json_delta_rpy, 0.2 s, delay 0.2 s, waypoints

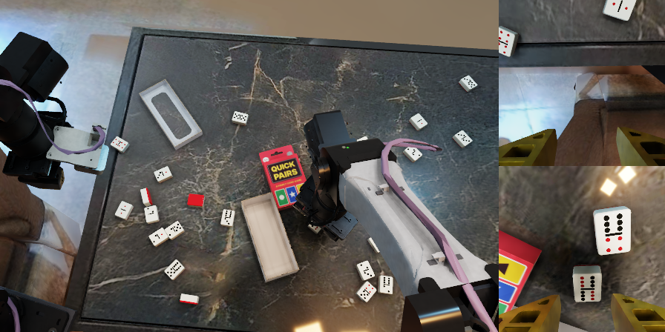R 302 -153 39, -1 0 -100, -44 -90 0, 35. L 248 282 121, -1 1 -100, -98 -21 1, 41. Camera 96 -82 729, 36 10 -93, 28 -96 0

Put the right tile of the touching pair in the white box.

{"right": {"position": {"x": -3.0, "y": -0.6, "z": -22.2}, "rotation": {"roll": 0.2, "pitch": -0.1, "yaw": -0.4}, "grip": 0.36}, "left": {"position": {"x": 0.1, "y": 0.6, "z": 0.0}, "rotation": {"roll": -0.3, "pitch": -0.2, "yaw": -0.1}, "grip": 0.42}}
